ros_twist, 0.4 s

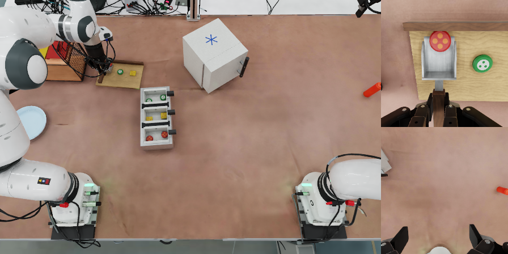R 474 -533 502, -4 0 -100, 7 -100 0, 89. L 564 470 61, -30 4 -95, -9 -100 -1, 19. Camera -90 27 1044, 34 0 -94, 0 -100 0

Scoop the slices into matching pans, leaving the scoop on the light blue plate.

right_twist: {linear: {x: 0.000, y: 0.000, z: 0.000}, angular: {x: 0.00, y: 0.00, z: 0.00}}
right_gripper: {position: 0.089}
left_twist: {linear: {x: -0.003, y: 0.001, z: 0.001}, angular: {x: 0.00, y: 0.00, z: 0.00}}
left_gripper: {position: 0.000}
